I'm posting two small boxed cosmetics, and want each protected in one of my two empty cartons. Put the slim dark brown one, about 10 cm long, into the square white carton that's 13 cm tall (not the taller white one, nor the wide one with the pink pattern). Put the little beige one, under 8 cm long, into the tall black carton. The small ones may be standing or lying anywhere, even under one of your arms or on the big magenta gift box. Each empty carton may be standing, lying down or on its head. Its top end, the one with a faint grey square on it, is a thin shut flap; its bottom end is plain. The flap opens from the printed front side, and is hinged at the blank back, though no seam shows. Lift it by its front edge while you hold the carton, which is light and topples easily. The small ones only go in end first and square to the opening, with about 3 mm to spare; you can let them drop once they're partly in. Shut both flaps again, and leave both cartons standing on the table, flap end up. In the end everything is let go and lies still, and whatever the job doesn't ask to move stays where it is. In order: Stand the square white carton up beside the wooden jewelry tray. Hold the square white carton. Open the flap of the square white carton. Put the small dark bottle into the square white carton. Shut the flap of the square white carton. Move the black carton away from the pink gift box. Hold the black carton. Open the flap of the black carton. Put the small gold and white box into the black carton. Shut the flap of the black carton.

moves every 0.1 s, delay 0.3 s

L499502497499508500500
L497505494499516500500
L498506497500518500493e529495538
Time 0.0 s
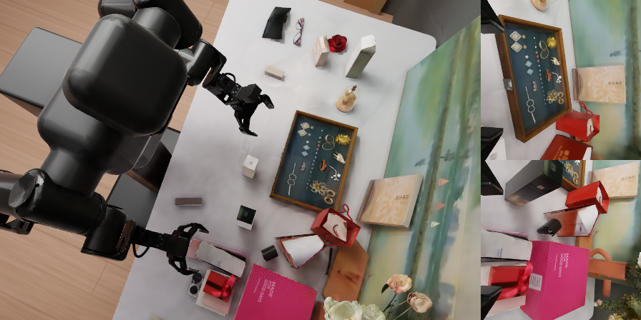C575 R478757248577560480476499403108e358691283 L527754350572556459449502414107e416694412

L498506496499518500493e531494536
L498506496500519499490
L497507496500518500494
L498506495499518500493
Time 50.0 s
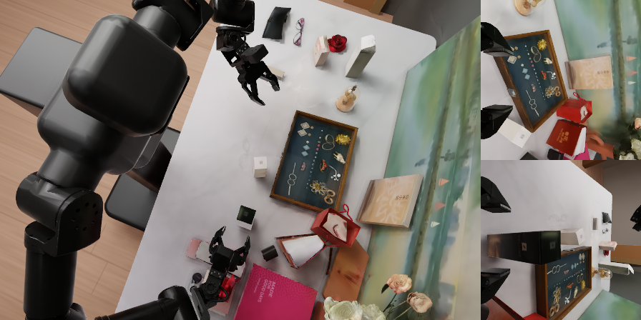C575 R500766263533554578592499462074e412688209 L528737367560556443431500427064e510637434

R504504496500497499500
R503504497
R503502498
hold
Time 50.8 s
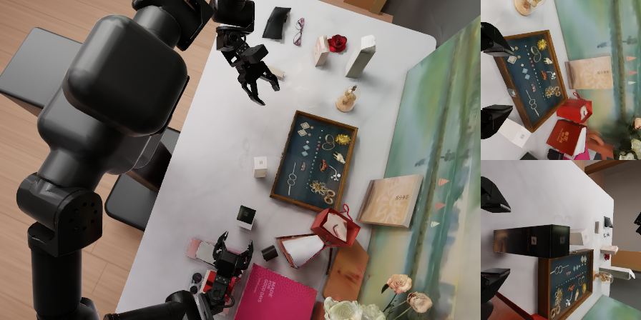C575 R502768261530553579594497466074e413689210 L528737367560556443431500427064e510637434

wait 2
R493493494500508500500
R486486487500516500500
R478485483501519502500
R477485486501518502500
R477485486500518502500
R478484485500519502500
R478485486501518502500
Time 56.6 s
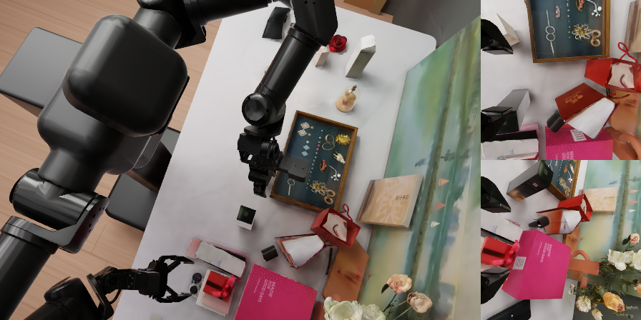C575 R469737231583556496495500400075e392638202 L521741294515595472458481411068e538640375

L487507478506498504500e499532484
L486507482504498505500
L487506484504498504500
L489505485504499503500e496524487
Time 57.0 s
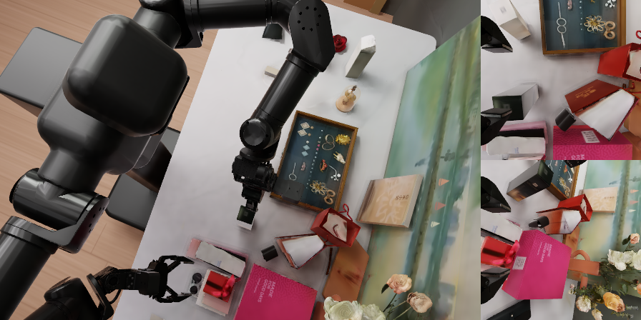C575 R469737231583556496495500400075e392638202 L514745285509599485463489408072e537647363

L492504488504499503500e496528494
L492505489503498504500
L494503490
L496502493501500501500e496519499
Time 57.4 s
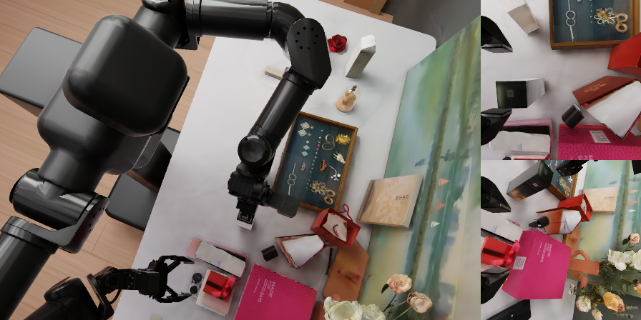C575 R469737231583556496495500400075e392638202 L510747281505600492465494407072e536655358

L496502495502500502500e496523501
L494503494502498503500
L497502493
L497501495501500501500
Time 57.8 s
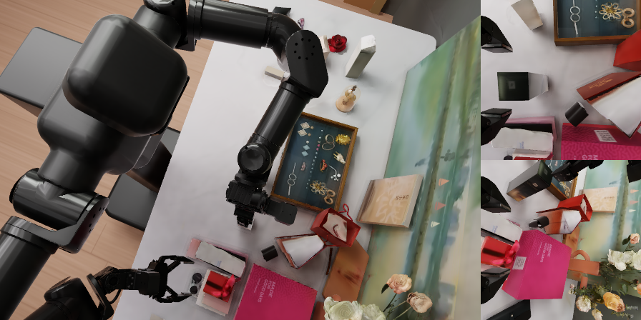C575 R469737231583556496495500400075e392638202 L508748278503600494464496407072e534661357

Le498511502
Le498510504
hold
L502499500
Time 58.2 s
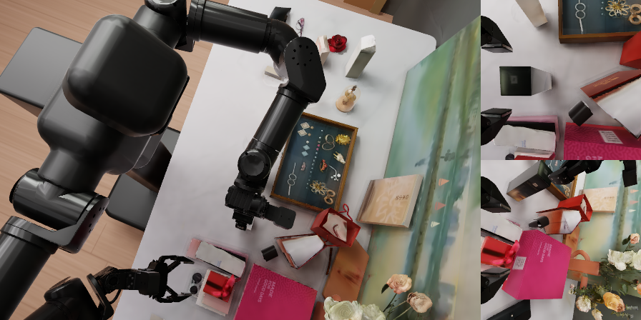C575 R469737231583556496495500400075e392638202 L507749277502600496465497406072e533664356

L503499500
L502500500
hold
hold
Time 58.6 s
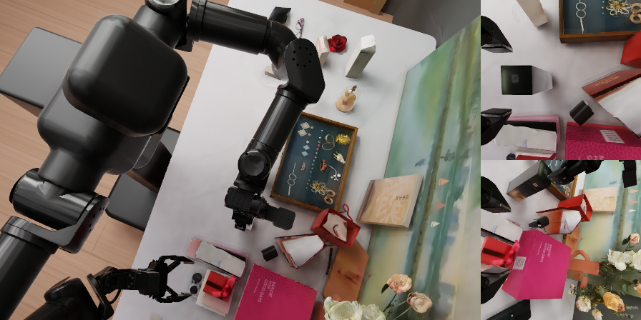C575 R469737231583556496495500400075e392638202 L507749277501600496465497406072e533667356

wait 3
L500515499
L499530499
L497533501501499501500
L496530501e492522499
L498528500e491522499
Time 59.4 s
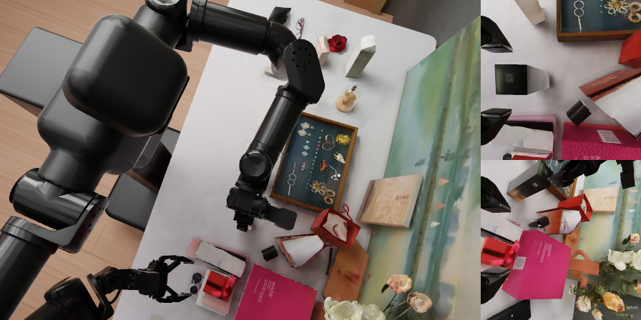C575 R469737231583556496495500400075e392638202 L507756276501600496466496406072e532670356

L496528500
L497526499
L498516500
L498506501500501500460
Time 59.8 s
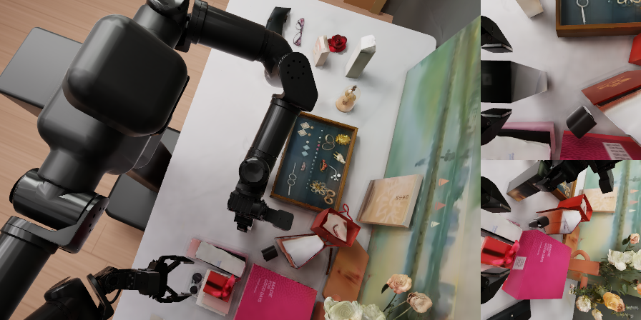C575 R469737231583556496495500400075e392638202 L507765276501600496467496406072e529676355

L499500499500501500460e498505502
L498500499500500500460e498505502
L498502501500499501460
L499503502501500500460
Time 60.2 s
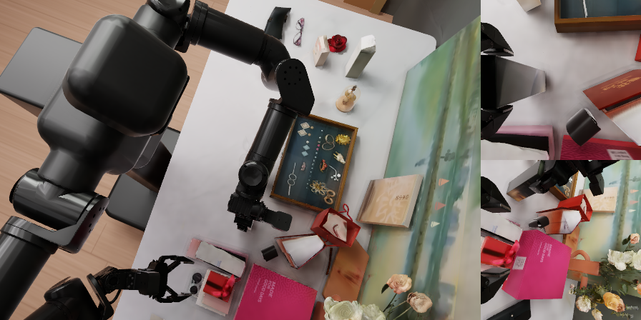C575 R469737231583556496495500400075e392638202 L507769275501600495466496406056e528678354

L499503503501500500460
L499503503
L498503502
L499503502
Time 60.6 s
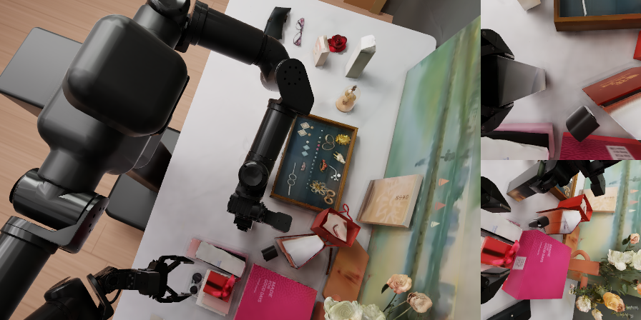C575 R469737231583556496495500400075e392638202 L507769275501600495467496406055e528678355

L499500503
L499497503
L499481502
L499465501
L501473498499500500460
L501489497499501500460
L500499500500500500460
hold
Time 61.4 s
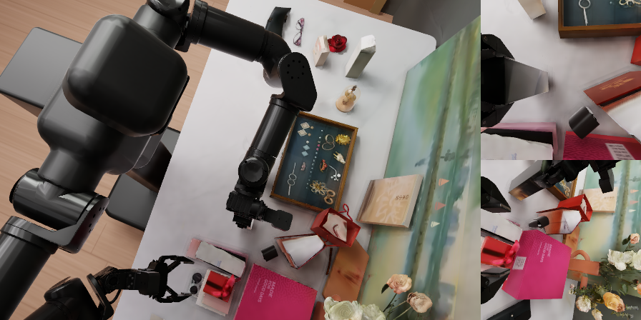C575 R469737231583556496495500400075e392638202 L507760276501600496467497406047e529676356

hold
hold
hold
L494499512500508500490
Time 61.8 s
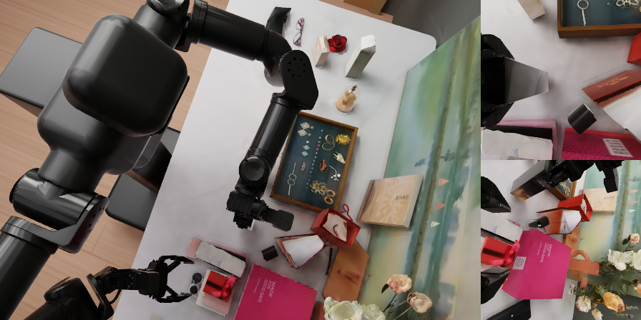C575 R469737231583556496495500400075e392638202 L507760276501600496467497406047e530675357

L489499524500516500490
L487499531500519500490
L487499531500519500490
L486499531501519500490
L487498530501519500490
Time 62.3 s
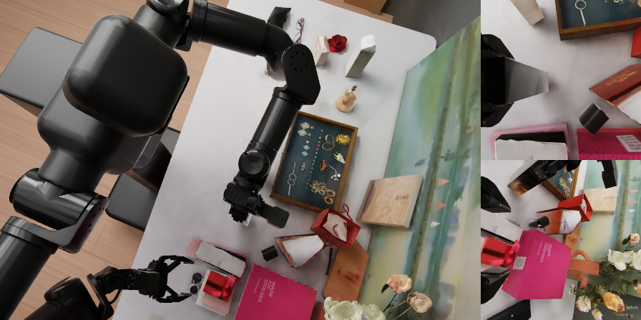C575 R469737231583556496495500400075e392638202 L503759284500600496450496413047e532673361

L487498530500519500490
L488498530500519500490
L488499531501519500490
L489499530501519500490
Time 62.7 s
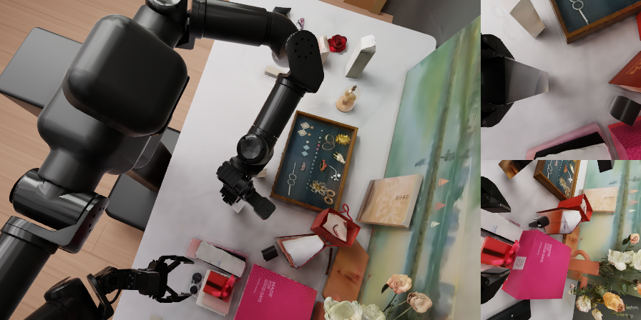C575 R469737231583556496495500400075e392638202 L498759296499600496428497430047e535668367

L492498530500519500490
L494498530500519500490
R504503514500498499500 L497499526501516500490
R508507528501495498500 L498499521501513500490
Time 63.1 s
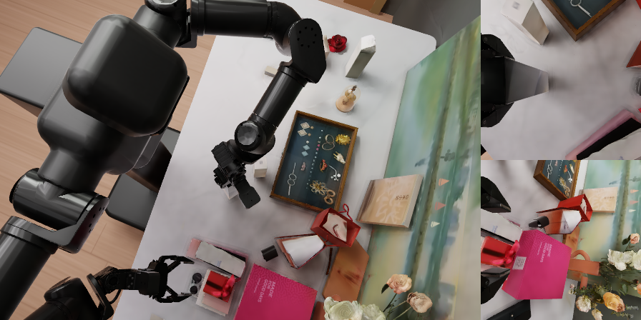C575 R469737231583556496495500400075e392639202 L493758308499600497412497453047e536664372

R511508537502494497500 L499499519500512500490
R507505522501496498500 L499499513500507500490
R507504523502496498500 L501499513501507500490
R509507529501495497500 L502499516500511500490
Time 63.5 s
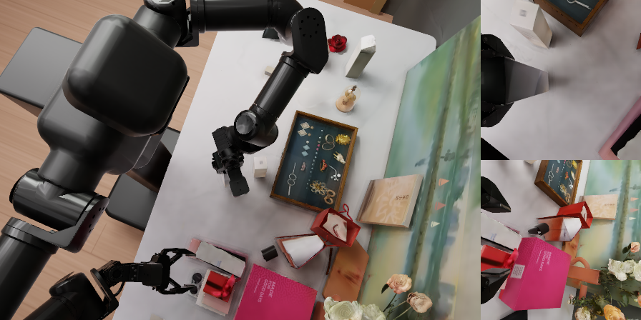C575 R472740240584555501501500400075e391644202 L493758317498600497404497473047e537661376

R511508535502494497500 L502499519500512500490
R508504522501496498500 L501499512501507500490
R508504522501496498500 L502499512501507500490
R510506529501495497500 L504499515500511500490
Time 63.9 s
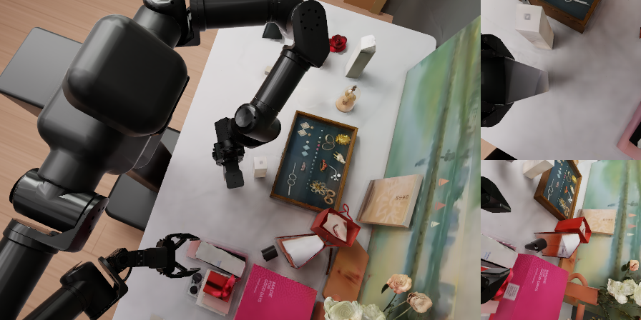C575 R474743251585552508508502400075e390653202 L493757323498600498401498486047e537658379

R512507535502494497500 L504499519500512501490
R508505521501496498500 L503499512501507500490
R508504521501496498500 L504499513501507500490
R510507529500494497500 L506499516500511500490
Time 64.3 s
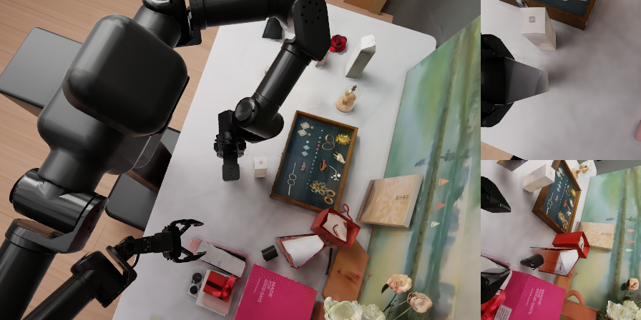C575 R478745262585550514515503401075e389662204 L494757329497600498400497500047e538656382

R512507535501494497500 L507499519500512500490
R508505521501497498500 L504499512501507500490
R508505522501496498500 L505499512501507500490
R509508529501494498500 L509499515500511500490
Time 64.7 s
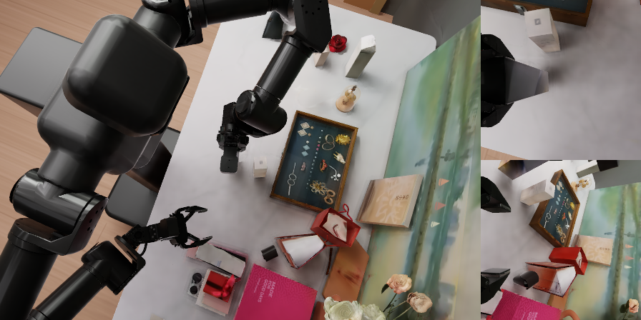C575 R481748273585548521522504402075e389671207 L497757334498600498401498514047e537654385

R511507535502494497500e498531517 L510498519500512500490
R507504522501496498500e497520513 L506498512501507500490
R506506521501497498500 L506499512501507500490e499491507
R508508529501495498500 L510499515500511500490
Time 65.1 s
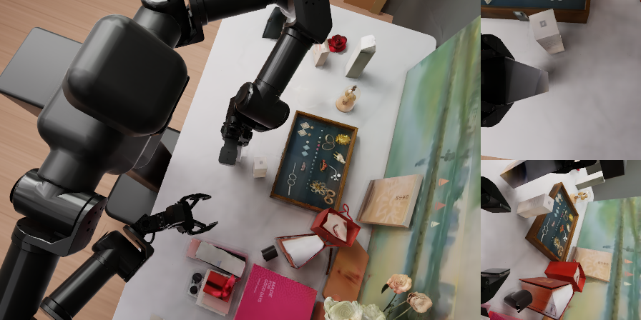C575 R485751285585544528529505405075e390682212 L501757340498600499404498529047e537651390

R510509536501494498500 L512498520501512500490
R508504522501496498500 L507499513501507500490
R508505522501496498500 L507499512501507500490
R509508528501495497500 L510499515500510500490
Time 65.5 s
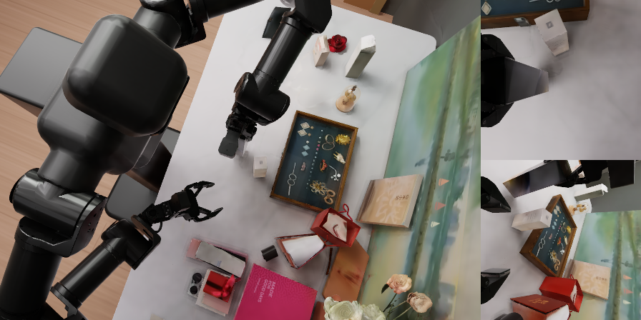C575 R487754294584542534535505407075e390690217 L504756345497600500409498541047e536648394

R510508535501494497500 L511499520501511500490
R507505522500496499500 L505499514501507501490
R508504522501496498500 L506499513501507500490
R510507529501495498500 L510499515500510500490
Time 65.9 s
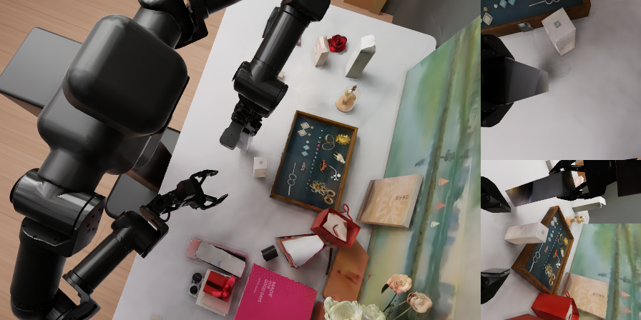C575 R490757305583540540542505409075e393698223 L508756351498600500415498553047e535644399

R510509536501494498500 L511499520501511500490
R507505523501496498500e504514517 L507500515501506500490
R507505522501496498500e504513518 L506502513501506500490
R509508528501495498500 L508504512500508500490
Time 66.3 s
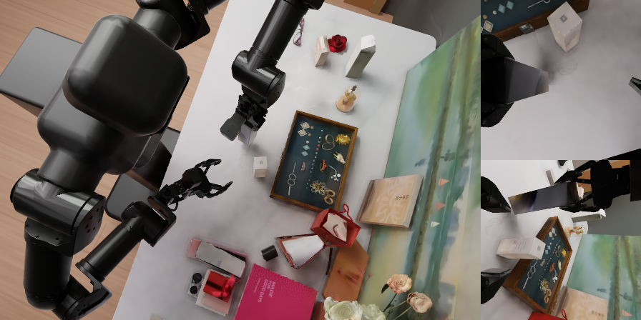C575 R493759316581537546548505412075e397704229 L512756356498600501424498565047e533638403

R510508535501494497500 L509505516501509500490
R507505522501496498500 L507504512501505500490
R507505523501496498500 L504511508
R510507529501494498500 L503518504501502500490
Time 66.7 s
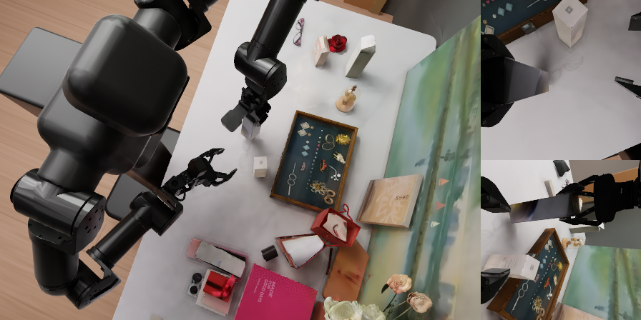C575 R496762327578534552554505416075e400710236 L515757360498600500431498573047e532634405

R510506534501494498500 L501521503
R508504522500496498500 L500515502
R506504519501497498500 L500509501
R506504517501497498500e506507516 L500505499
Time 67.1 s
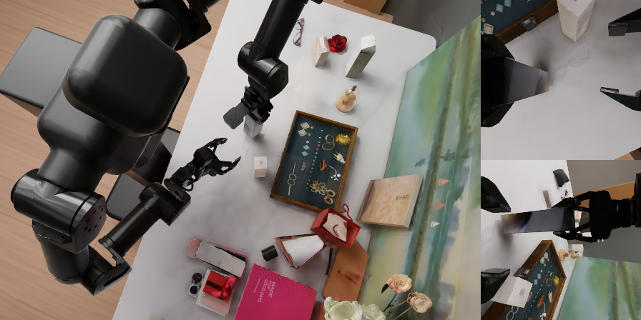C575 R499765337575532558560505420075e405715243 L516763362498600502433497574047e532635403

R505503518500497498500 L500504499
R505503513500498499500 L500503499
R503502511501498499500 L501503500
R503501509 L501502500
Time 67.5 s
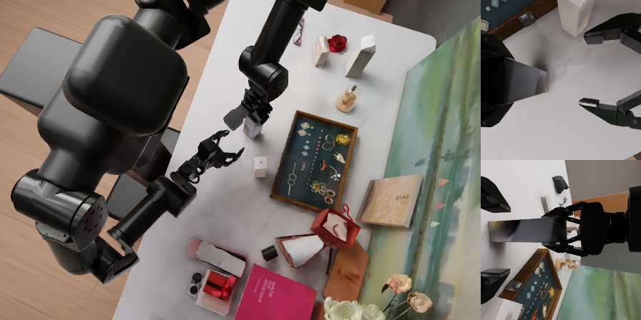C575 R502767344573530561563504423075e409718249 L516765362498600502433497574047e533638402

R503502509500498499500 L501502500
R503501508 L500502499
R503500507 L500502500
R502500508500498499500 L500503500
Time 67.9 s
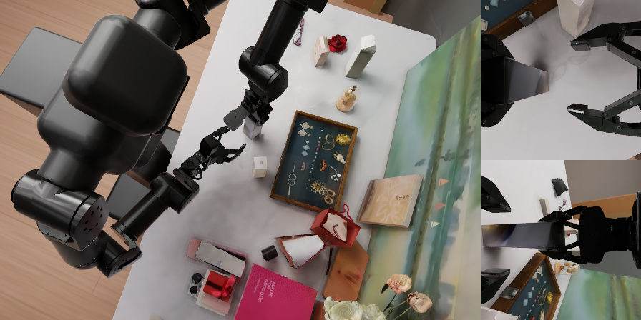C575 R502768348572529563565504424075e410719252 L516766363498600502433497574047e533638402

R502500506 L501503501
R502500503 L501503501
R501499502 L500503501
L500503501
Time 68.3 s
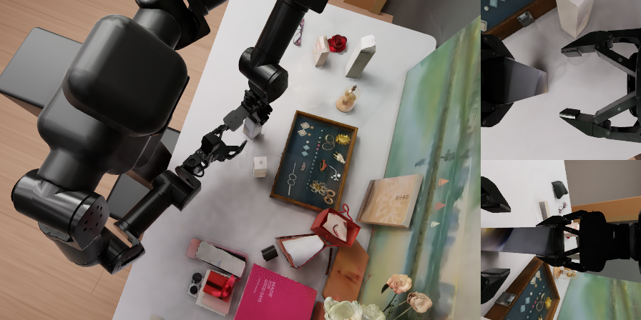C575 R503768350571529564566504425075e412719253 L516766362498600502433497574047e533638402

L500503501
L500503501
L501503501
L501503501
L500503501
L500503501
L501502501
L501502501
L500503501
L500503501
R511505509501500500496 L501502501500500500527
R522509518501499501500 L501502501500500500527
R524508519 L500502501500500500524
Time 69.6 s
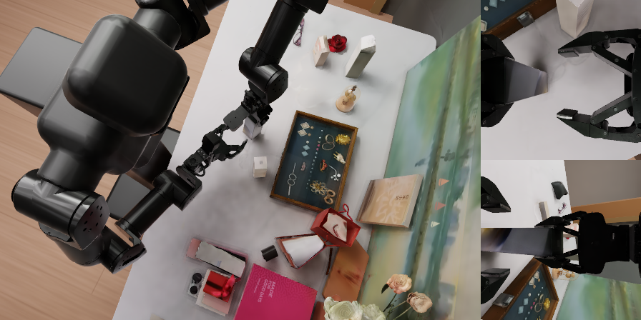C575 R503768351571529564566503425075e414720255 L516766362498600502433497574047e533638401

R522507515 L500501501500500500508
R520509516
R518507514 L500486500
R516506512 L500470500499499500500
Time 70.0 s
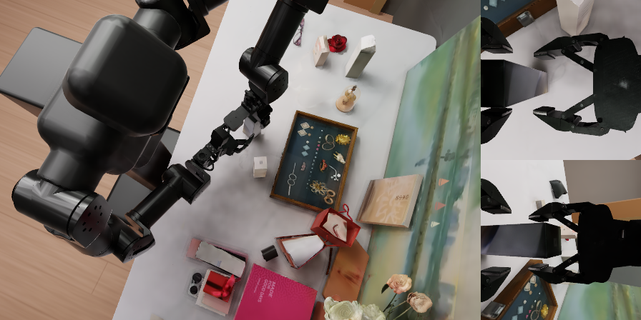C575 R511772358570529566567504426071e420721262 L516766362498600502433497574072e533638402

R513505509 L502466499
R507502505501501501460 L501471500496493500495
R503501500501501501460 L499475501493487500495
R501501499500500500460e507499495 L497482502491484500490
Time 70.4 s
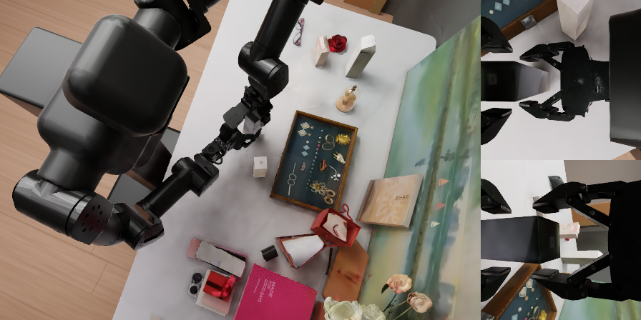C575 R517774364570529566567504426071e425722268 L516758363497600501433497574072e530633407

R500501499500500500460e508499494 L497486502491483499492
R499501499500500500460 L496491503491482500489
R500501499500500500460 L496493503490483500492e468508538
L496495503490483500489e469506532
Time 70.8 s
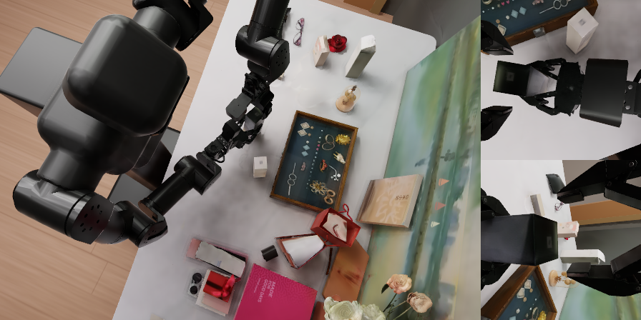C575 R518774364570528566567505426045e427721269 L515750363498599490419505558063e521629420

L496496502490482500492
L497497503491482500489
L496498503491483500492
Re506499495 L496499504491483500489
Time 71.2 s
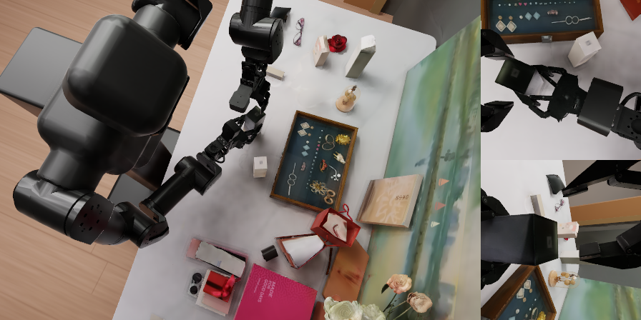C575 R518774364570528566567505426045e428721269 L513748365504597475406512532050e510629432

Re507499495 L497500506491482501492
L497500507491482501488
L497501507492483500492
L496502507492483501488
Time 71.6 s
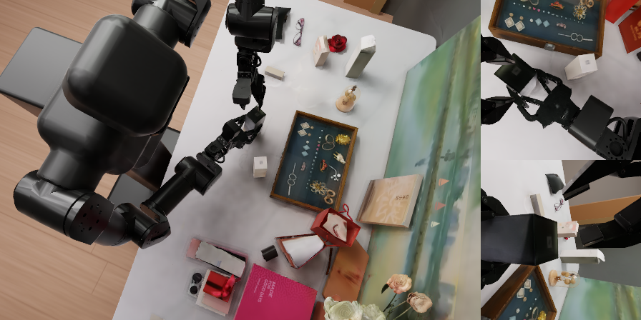C575 R518774364570528566567505426045e429721268 L512748365510593464401514508039e505627435

L495502506491483501492
L496504507492483501489
L495505507492482501492
L495506505491482501489
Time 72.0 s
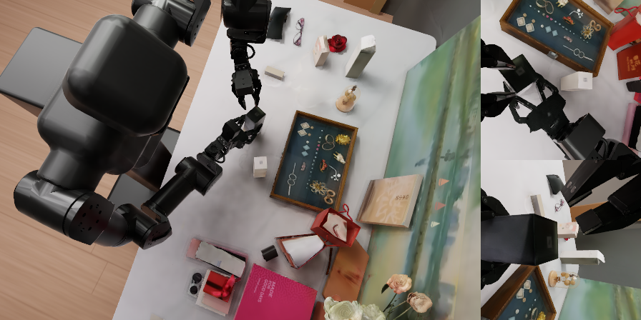C575 R518774364570528566567505426045e430721268 L511748367520587455403513482026e502626437

L493508505491483501492
Re506499496 L493513505491483501491
Re506499496 L493515505492485502494
L495512504495490501500
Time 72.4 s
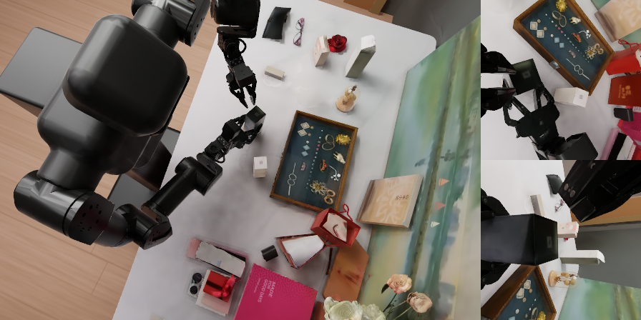C575 R518774364570528566567505426045e430721267 L511749369532581451410509457015e500631440

L497509502496493500491
L497508501496494501492
L497508502497494501500
L498508501497494500500
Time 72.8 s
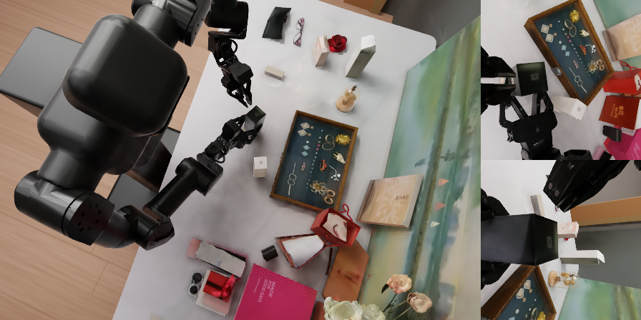C575 R518774364570528566567505426045e431721267 L509754370540577450419504442003e498639443

L497508500497494500500
L497507501497495501500
L498505500498497501500
L499503500
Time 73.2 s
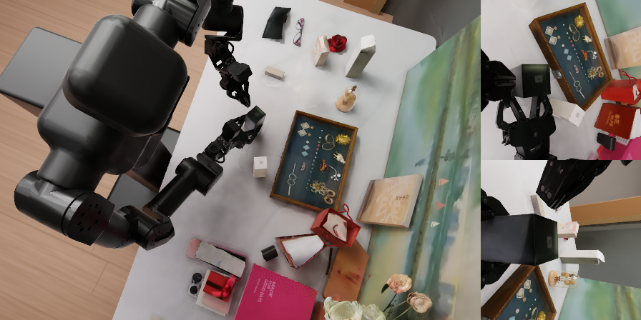C575 R518774364570528566567505426045e432721267 L509757371544575450424502435000e497644444

hold
hold
hold
L503502495501499500500
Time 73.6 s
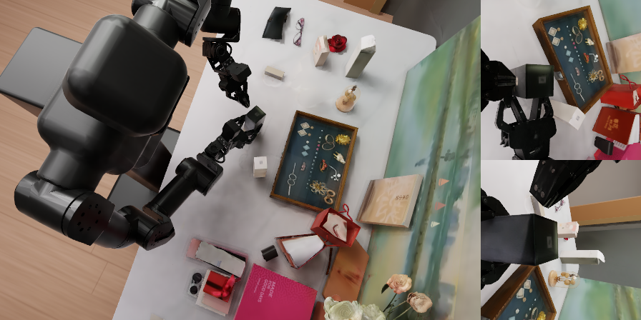C575 R518774364570528566567505426045e432721267 L508758371545574450425500433000e496647444

L507505491
L509502488
L508500490
L505496494
L502492496
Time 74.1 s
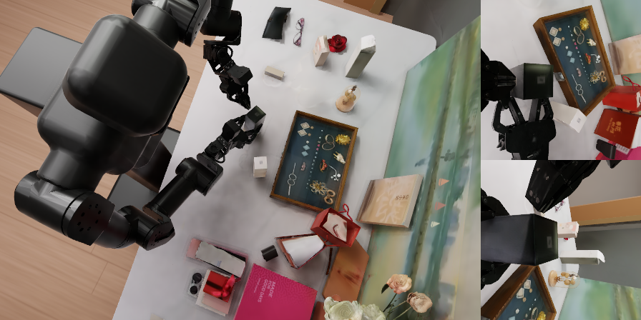C575 R518774364570528566567505426045e432721267 L510760369545575452426501432000e496648444

L502489496
L503488496
L504488496
L504488496
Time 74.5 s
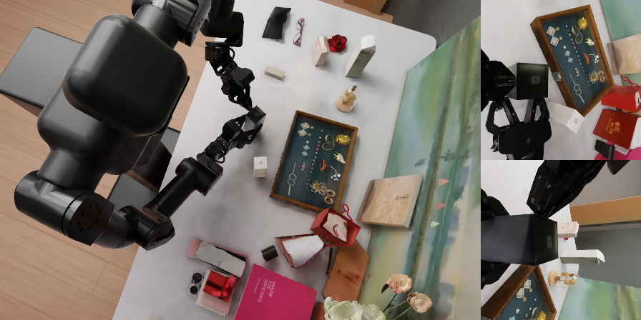C575 R518774364570528566567505426045e432721267 L510758368545576452426501433000e496647444

L504488495
L505488495
L504492497
L502496498
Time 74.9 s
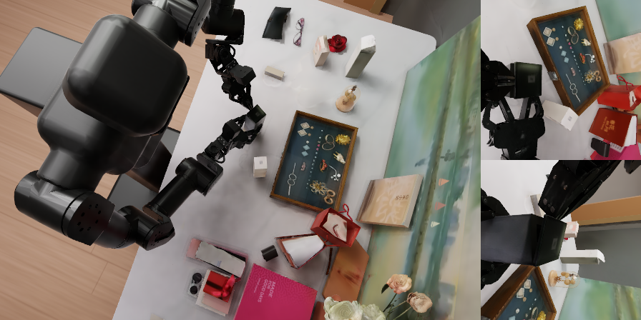C575 R518774364570528566567505426045e432721267 L511754367545575452426501432000e497644444

L501499499
hold
hold
hold
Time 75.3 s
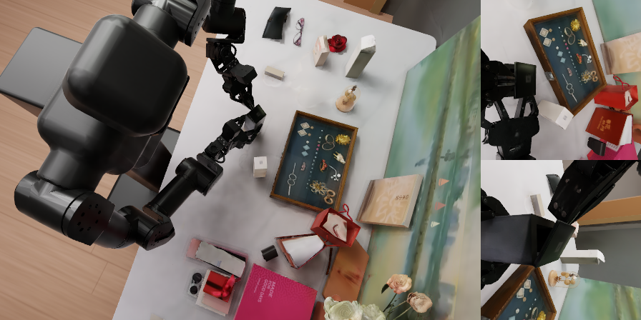C575 R518774364570528566567505426045e432721267 L512752366545575451426501433000e497642443

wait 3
L495501506
L489502512
L491508510
L497512503
L505504493
L510495488
L513491484
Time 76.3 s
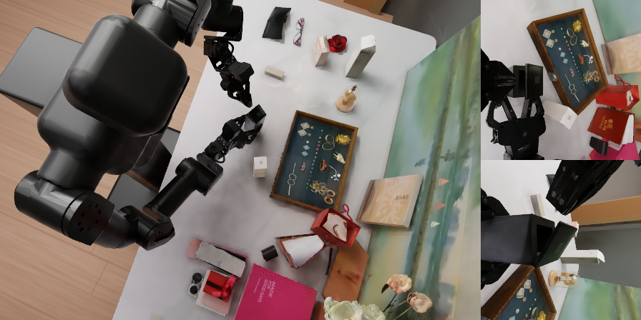C575 R518774364570528566567505426045e432721267 L511754369545575452426501433000e497643443

L512493485
L510495487
L505497492
L504498493
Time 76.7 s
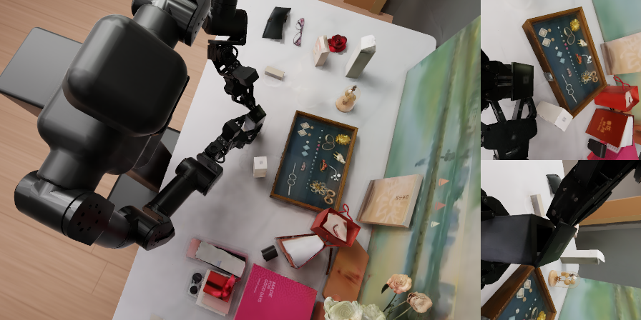C575 R518774364570528566567505426045e432721267 L515752364545575452426501433000e497644443

L504499493
L505498491
L505499492
L505498492
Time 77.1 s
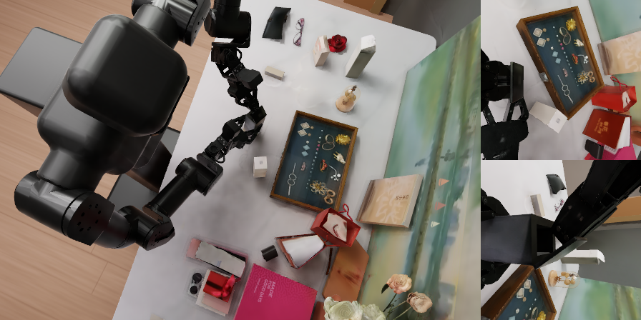C575 R518774364570528566567505426045e432721267 L517751362545575452426501433000e498644443

L505498493
L503498494
L501499496
L500500497
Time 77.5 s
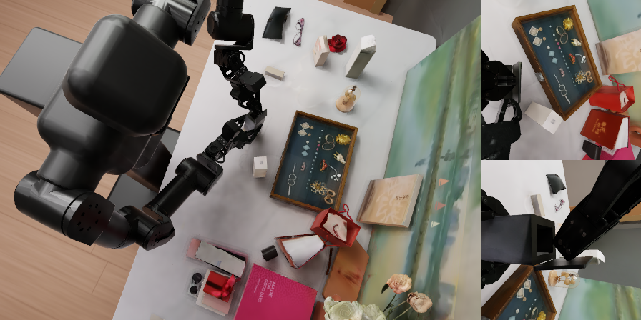C575 R518774364570528566567505426045e432721267 L519751360545575452426501433000e498645443

L499500498
hold
hold
hold
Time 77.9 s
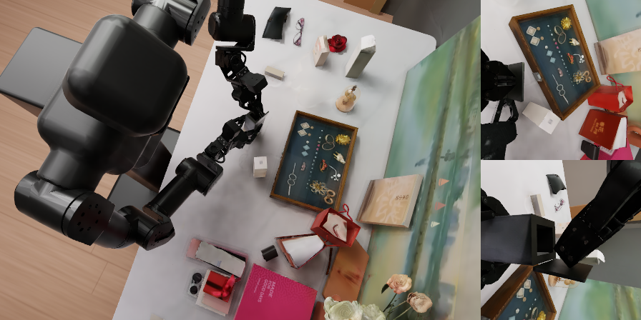C575 R518774364570528566567505426045e432721267 L519751359545575452426501433000e498643443

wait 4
L495493512502499502514
L489486524502499503506
L492490520
L509502515505498505500
L525506514506495508505
L533503512505496505506
L534504513506497505510
